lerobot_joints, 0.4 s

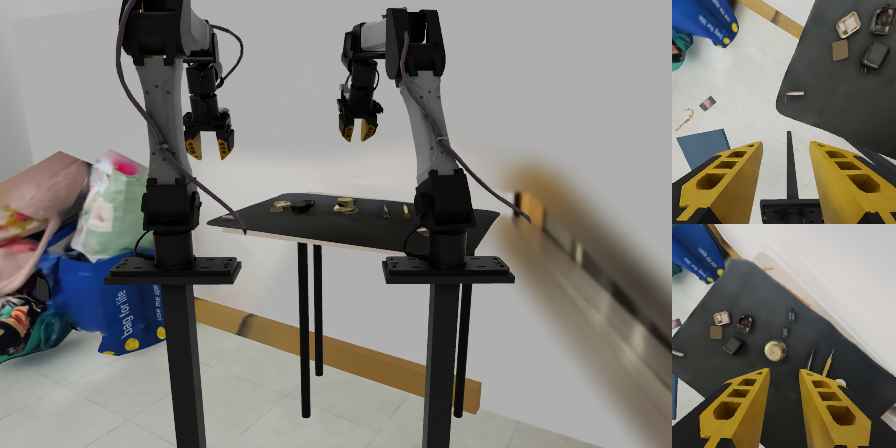R joints 16 120 119 -67 1 3, 469 -94 188, 37 10 -92, 24 -97 -1, 29. L joints 1 88 76 -64 1 4, 322 237 164, 24 0 -97, -4 -100 -1, 46. Camera -806 -43 312, 96 0 -27, 0 -100 0
{"right_j1.pos": 16.4, "right_j2.pos": 119.8, "right_j3.pos": 119.1, "right_j4.pos": -67.1, "right_j5.pos": 1.0, "right_j6.pos": 2.6, "right_grip.pos": 31, "left_j1.pos": 1.1, "left_j2.pos": 88.2, "left_j3.pos": 76.4, "left_j4.pos": -64.4, "left_j5.pos": 0.6, "left_j6.pos": 3.5, "left_grip.pos": 49}

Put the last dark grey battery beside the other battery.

{"done": true}
